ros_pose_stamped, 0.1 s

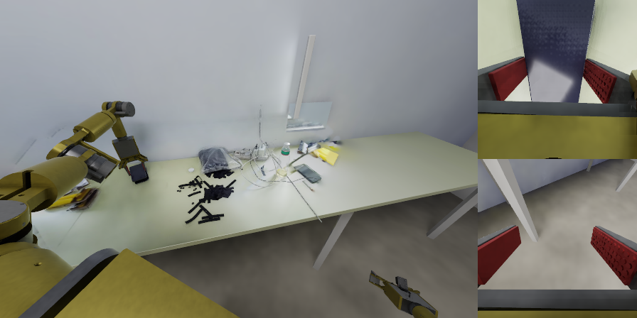R 569 -424 -208, 74 -2 -67, 0 -100 3, 83. L 468 827 35, 0 0 -100, 85 -53 0, 69. Base. Head 24 34. Camera 52 22 597, 76 34 -56, 41 -91 0
right_pose: {position: {x: 0.5690, y: -0.4245, z: -0.2078}, orientation: {x: 0.914, y: 0.008, z: 0.406, w: 0.015}}
right_gripper: {position: 0.0830}
left_pose: {position: {x: 0.4680, y: 0.8271, z: 0.0346}, orientation: {x: -0.874, y: -0.485, z: 0.000, w: 0.000}}
left_gripper: {position: 0.0694}
base: {forward: 0.0000, left: 0.0000, turn_left: 0.000}
head: {pan: 0.418, tilt: 0.593}

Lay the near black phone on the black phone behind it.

right_pose: {position: {x: 0.5691, y: -0.4246, z: -0.2076}, orientation: {x: 0.913, y: 0.007, z: 0.407, w: 0.015}}
left_pose: {position: {x: 0.4690, y: 0.8287, z: 0.0326}, orientation: {x: -0.873, y: -0.488, z: -0.002, w: 0.000}}
left_gripper: {position: 0.0633}
head: {pan: 0.417, tilt: 0.593}
